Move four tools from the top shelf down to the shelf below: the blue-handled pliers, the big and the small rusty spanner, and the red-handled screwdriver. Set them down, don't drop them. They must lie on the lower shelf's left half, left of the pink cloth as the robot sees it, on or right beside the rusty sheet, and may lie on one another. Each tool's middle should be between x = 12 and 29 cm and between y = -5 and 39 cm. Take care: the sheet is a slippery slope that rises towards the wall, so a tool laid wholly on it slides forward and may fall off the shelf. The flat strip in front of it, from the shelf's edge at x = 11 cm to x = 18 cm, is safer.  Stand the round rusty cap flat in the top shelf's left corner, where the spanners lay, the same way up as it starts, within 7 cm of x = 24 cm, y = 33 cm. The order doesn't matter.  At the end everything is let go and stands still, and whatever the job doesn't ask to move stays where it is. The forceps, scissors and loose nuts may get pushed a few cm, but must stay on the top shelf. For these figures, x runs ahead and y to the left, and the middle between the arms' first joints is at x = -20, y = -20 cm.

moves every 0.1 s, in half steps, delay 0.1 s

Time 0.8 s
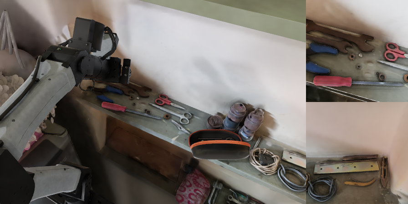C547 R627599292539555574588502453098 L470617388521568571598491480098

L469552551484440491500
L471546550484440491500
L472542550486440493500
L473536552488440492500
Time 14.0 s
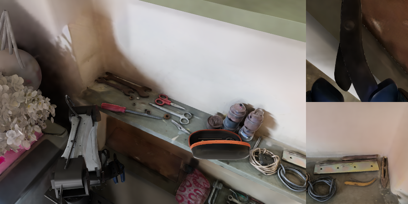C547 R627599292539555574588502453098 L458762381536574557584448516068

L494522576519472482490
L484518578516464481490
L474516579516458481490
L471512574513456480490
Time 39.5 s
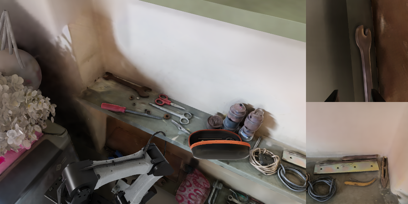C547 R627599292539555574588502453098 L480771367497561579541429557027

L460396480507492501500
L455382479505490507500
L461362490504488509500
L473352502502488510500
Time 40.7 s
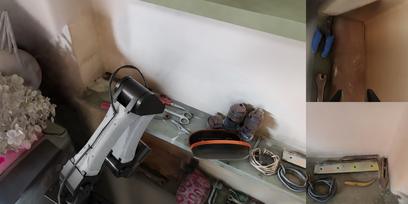C547 R627599292539555574588502453098 L466707373473564572535438570020

L439394503472502511495
L442396501474506510495
L455400507478512509495
L464402512480516510500
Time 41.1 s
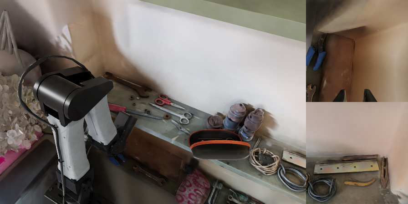C547 R627599292539555574588502453098 L456685379469566568531439573015

L480402532485520506495
L493400546488522503500
L505418556491524499500
L516432561492524497500
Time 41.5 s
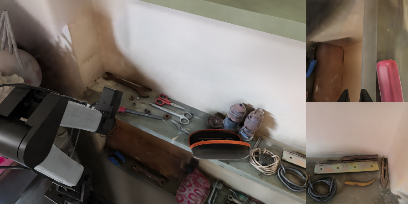C547 R627599292539555574588502453098 L452667387471567568534440573010

L522454566493522494500
L527464573494520491500
L528474581497518488500
L530474585499518487500
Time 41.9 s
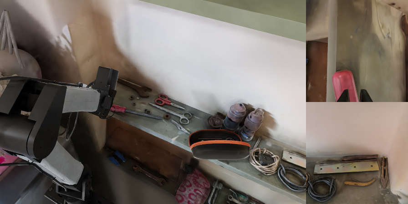C547 R627599292539555574588502453098 L453660398478570568538443572010

L529478590503516486495
L531480593506516487495
L532486595506514487494
L530486598507514486500
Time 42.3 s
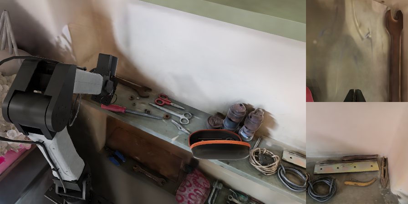C547 R627599292539555574588502453098 L455660411485573566539443572001

L531486600509512486500
L528486592510512487500
L524484572511510489500
L521482563511508489500
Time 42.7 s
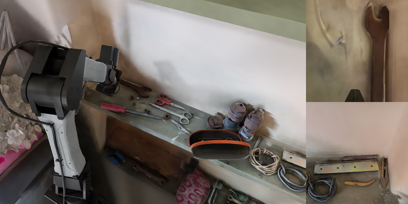C547 R627599292539555574588502453098 L458662424491575566539442571000

L519480557510508492500
L519480557510506492500
L517480549510506492500
L514484540508506493500
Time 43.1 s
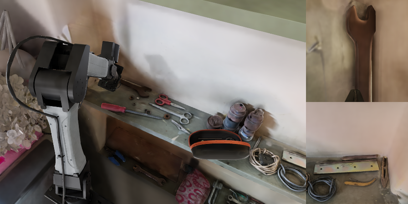C547 R627599292539555574588502453098 L460663431495575566539440570000

L511484534509504494500
L511482532507504495500
L513482532507504495500
L513480533509504494500
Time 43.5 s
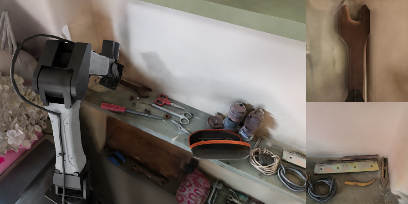C547 R627599292539555574588502453098 L460664434496575566539440570000

L513484532507504495500
L510484526507504495500
L509482522507504497500
L507480519507504497500
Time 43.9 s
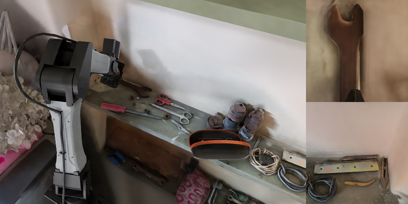C547 R627599292539555574588502453098 L461664436497575567539440569000

L507480517507502497500
L507480517507502497500
L507480517507502497500
L506482515507502497500
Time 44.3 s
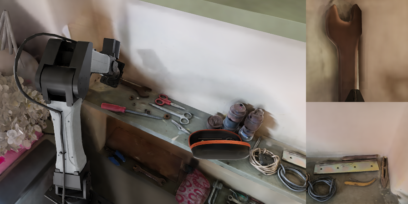C547 R627599292539555574588502453098 L461663436498574567539439569000

L504488511506502498500
L503492507
L502494506
L500496504
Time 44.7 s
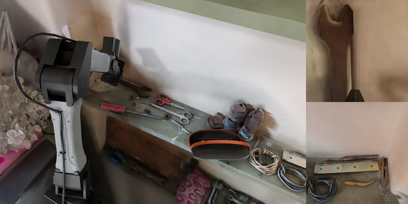C547 R627599292539555574588502453098 L462662437499573568539437567000

L499498503
hold
hold
hold
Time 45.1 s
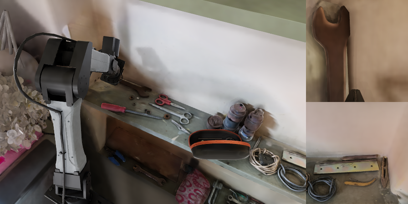C547 R627599292539555574588502453098 L462662438499572569539437567000

hold
L501512513
L501524525
L502534532502500499500
L501538530
L501534523
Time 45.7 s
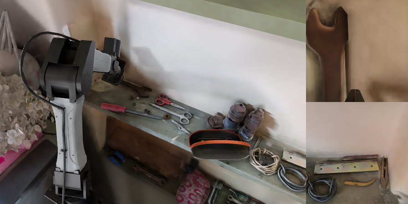C547 R627599292539555574588502453098 L462665441499572569539437567000

L501528525
L503522523
L503522518
L503520512
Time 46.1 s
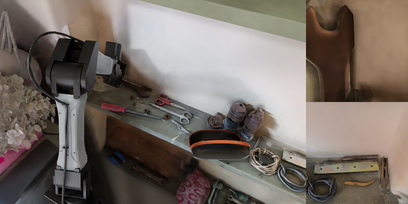C547 R627599292539555574588502453098 L462671445499572569539437567000

L501518508
L500518504
L500518500
L499518496
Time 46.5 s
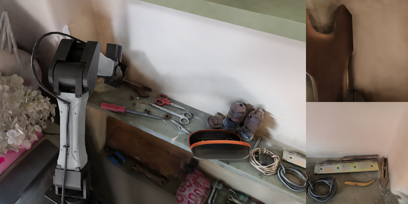C547 R627599292539555574588502453098 L463673446500571571539435565000

L498516494
L495516487494498500500
L492518480489498500500
L485518463479498502500
L477518449469496504500
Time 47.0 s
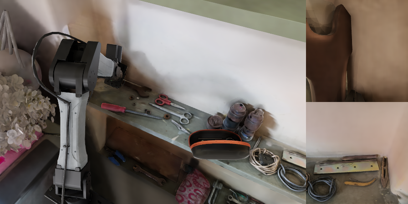C547 R627599292539555574588502453098 L463673447500571571539435565000

L474518429458494504500
L470516413450494505500
L471516400446492504500
L476516396443492503500
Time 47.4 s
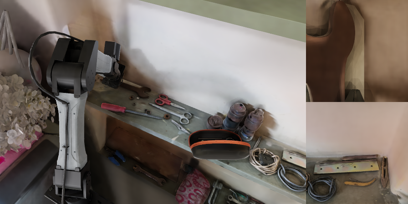C547 R627599292539555574588502453098 L460674443498579562539443573000

L484514395444490501500
L487512393446490500500
L492510398451490500500
L493510406454490499500
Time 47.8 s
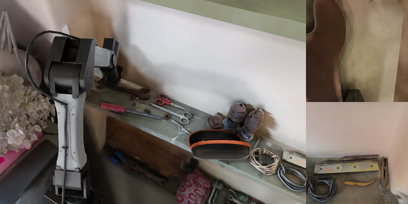C547 R627599292539555574588502453098 L458674435496588547537458583000

L498494425464490495500
L504480440469492493500
L517460450469488482514
L529444460468484474510
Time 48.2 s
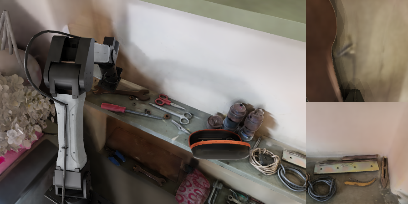C547 R627599292539555574588502453098 L458673429497594534535469588001

L536442460465480467525
L539454452460480464517
L536478440454480467521
L532494435453482469512
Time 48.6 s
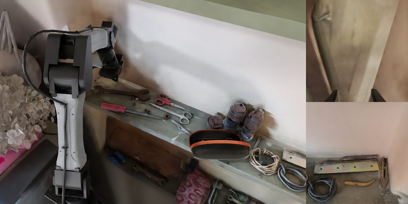C547 R627599292539555574588502453098 L463660431510595529525470592029

L525502438458484476506
L519502445465486482500
L512504454474488489500
L507506463478492494500
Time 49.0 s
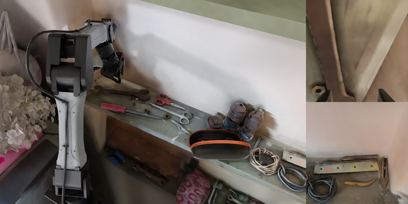C547 R627599292539555574588502453098 L466659427519597518518479596038

L504508466481492497500
L502508471484494498500
L500508474485494500500
L500508474487494499500
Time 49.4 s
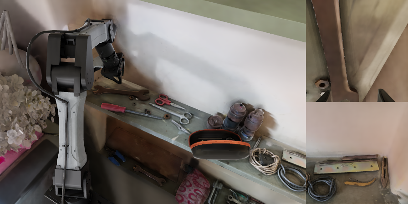C547 R627599292539555574588502453098 L467659426520597515516481597038

L500508478488494498500
L500506485491496499500
L500506489494498500500
L499504492
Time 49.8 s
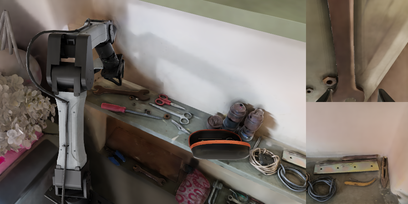C547 R627599292539555574588502453098 L467659423521597511514486598038

hold
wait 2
L504518500
L508534499
L510550498
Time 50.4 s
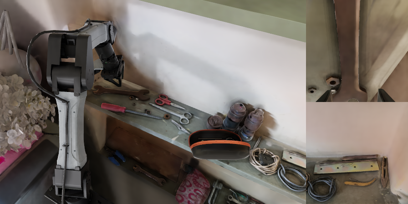C547 R627599292539555574588502453098 L467660422521597510514487598038

L512556502
L511554506
L512550508
L512540508
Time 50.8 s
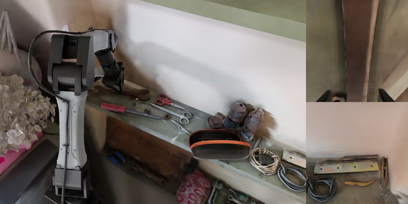C547 R627599292539555574588502453098 L467668421520598508513489599038

L512534508
L510528509
L509524507
L509520505
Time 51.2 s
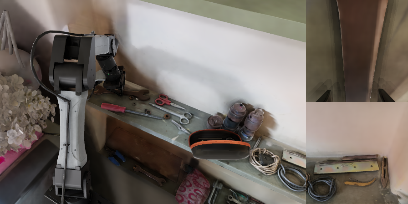C547 R627599292539555574588502453098 L467673422521597509512488599038

L509518501
L508516499
L508514499
L508514499503500501462
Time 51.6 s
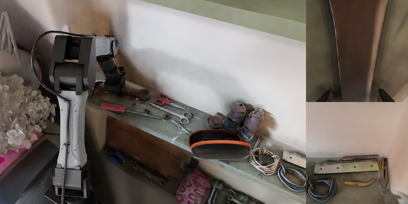C547 R627599292539555574588502453098 L467674422521597510512487598038

L508514499503502501462
L507512497500502500478
L507512497500502500478
L507512497500502500478
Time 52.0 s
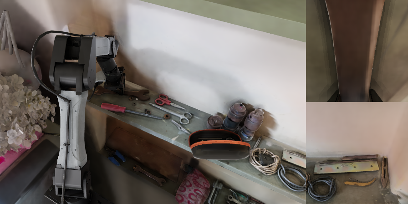C547 R627599292539555574588502453098 L468674423521597510512487598023

L507506497
L507500497
L506480498
L506462500
L504432499
L501404502
L499396509506500500490
L498400512508500499490
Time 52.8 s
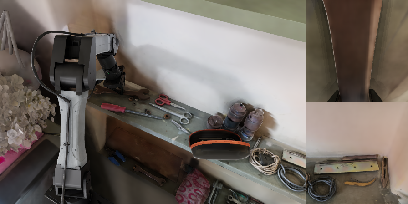C547 R627599292539555574588502453098 L468670421520598507512491599023

L498420505508500499490
L497430503508500499490
L497436508511500500490
L499438513513500499490
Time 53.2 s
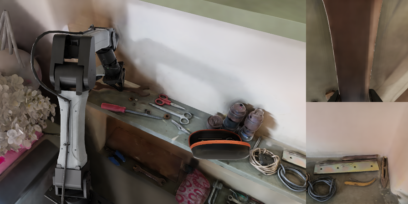C547 R627599292539555574588502453098 L468667421520598504512493599023

L500436515514500499490
L499436518516500498490
L500442517514500499490
L501454513512502497490
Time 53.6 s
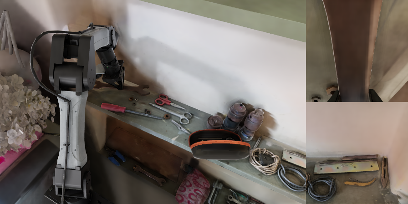C547 R627599292539555574588502453098 L467663421520598506512491599023

L501474508506502500490
L500498500
L501508497
L499510498
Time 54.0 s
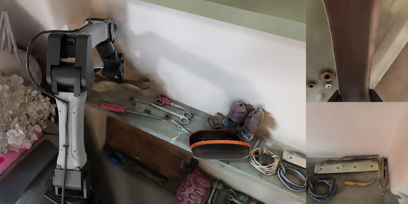C547 R627599292539555574588502453098 L468658423520597511512487598023

L500510500
L500510500
L500510500
L500510500
L500508500
L500510500
L500508500
L497508488499502498490
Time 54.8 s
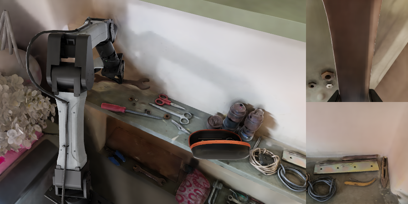C547 R627599292539555574588502453098 L468658423520597511513487598023

L495508476501504497490
L490502448505510496490
L489480434510514494490
L484460429520516490490
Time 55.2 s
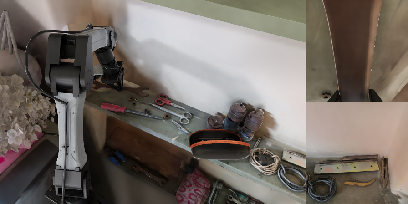C547 R627599292539555574588502453098 L467663416520598506516491598023

L485454435523516487490
L487468434523516487490
L490482433518518486490
L495494429517518484490
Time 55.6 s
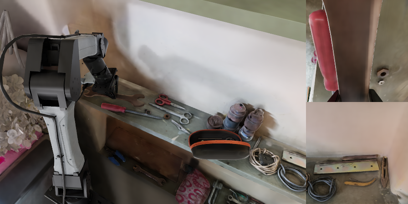C547 R627599292539555574588502453098 L463660402524597511523484596023

L496498431517520484490
L499504432519520484490
L502510435521520483490
L506520439523520482490
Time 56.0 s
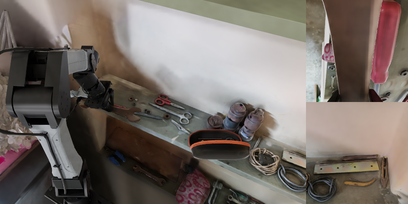C547 R627599292539555574588502453098 L461662388530595513530478593023

L507530443523520482490
L511540457525520481490
L512548465525520481490
L516556481526518483490
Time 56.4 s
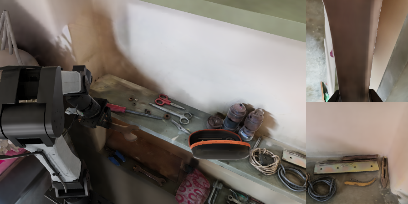C547 R627599292539555574588502453098 L460668376535592515535472589023

L517562493527516483490
L517564506528514484490
L518572512526512483490
L517574517525512486490
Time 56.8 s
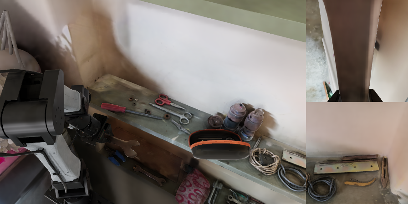C547 R627599292539555574588502453098 L461682369541589518540464584023

L518574519525510486490
L518572523526508485490
L519572525526508485490
L518572523527506487490
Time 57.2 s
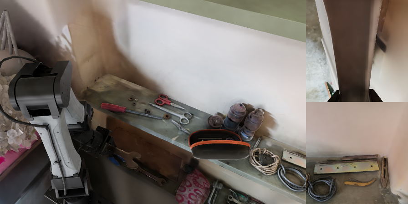C547 R627599292539555574588502453098 L462697366545587520542460581023

L519570525527506487490
L518568523527504487490
L520566522527504487490
L519566520529504486490
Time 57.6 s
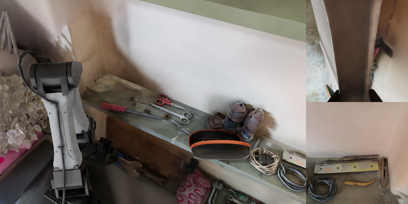C547 R627599292539555574588502453098 L463712365547585522543456579023

L519566520529504486490
L518566523532504487490
L516564524532504487490
L517562526532502487490
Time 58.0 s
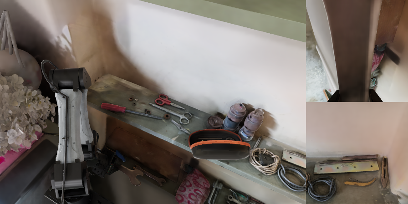C547 R627599292539555574588502453098 L464727365549583527543450575023

L517562521530502488490
L517562521530502488490
L517562521529500486490
L517560526531500486490
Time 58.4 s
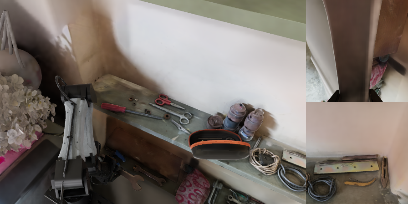C547 R627599292539555574588502453098 L465741366550579535543442570023

L518558529528498484490
L517554538528498484490
L518550545528498484490
L516544552528498484490
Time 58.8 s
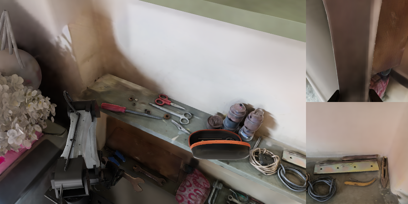C547 R627599292539555574588502453098 L465755371550574546541433563023

L517542553528498484490
L520536556526498483490
L521532558524500484490
L523524558520500486490
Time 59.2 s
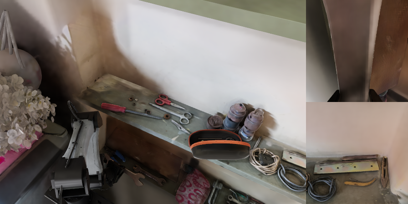C547 R627599292539555574588502453098 L465766382550566556537425555023

L521516552516500487490
L520512535512502487490
L517512521506502489490
L515514511503502490490
